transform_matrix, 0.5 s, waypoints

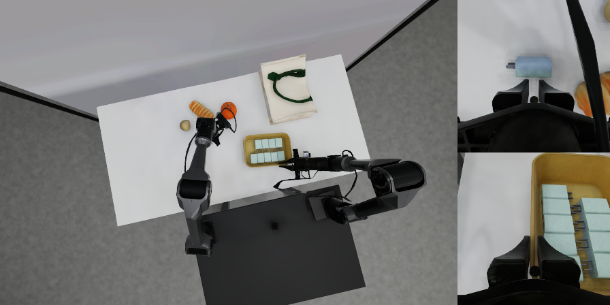R 232 -128 63, 12 78 -61, 99 -12 5, 8. L 452 179 40, 1 0 -100, 95 32 1, 14. Camera 291 124 895, 6 -1 -100, -20 -98 -1
right matrix: 0.029 0.992 0.124 0.232 0.615 -0.116 0.780 -0.128 0.788 0.054 -0.613 0.063; gripper: 0.008
left matrix: -0.317 0.949 0.007 0.452 0.949 0.317 0.002 0.179 0.000 0.008 -1.000 0.040; gripper: 0.014

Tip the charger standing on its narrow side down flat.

right matrix: 0.034 0.992 0.118 0.229 0.615 -0.114 0.780 -0.128 0.788 0.046 -0.614 0.063; gripper: 0.002
left matrix: -0.317 0.948 0.011 0.446 0.949 0.317 0.004 0.192 0.001 0.012 -1.000 0.042
